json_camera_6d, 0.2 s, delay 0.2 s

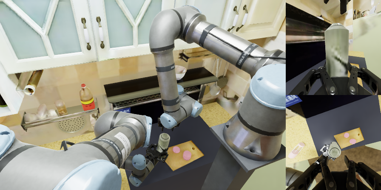R 154 217 1075, -6 79 61, 100 2 8, 61. L 141 357 1188, 61 -44 66, 79 42 -45, 71. Camera 1203, 0 -80 -61
{"right": {"position": [0.154, 0.217, 1.075], "rotation": [-0.056, -0.609, 0.791, 0.996, 0.017, 0.084], "gripper": 0.061}, "left": {"position": [0.141, 0.357, 1.188], "rotation": [0.073, -0.794, -0.604, 0.791, 0.415, -0.450], "gripper": 0.071}}

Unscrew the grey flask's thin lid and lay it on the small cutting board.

{"right": {"position": [0.151, 0.218, 1.075], "rotation": [-0.054, -0.611, 0.790, 0.996, 0.020, 0.083], "gripper": 0.062}, "left": {"position": [0.146, 0.355, 1.188], "rotation": [0.071, -0.792, -0.606, 0.786, 0.418, -0.455], "gripper": 0.031}}
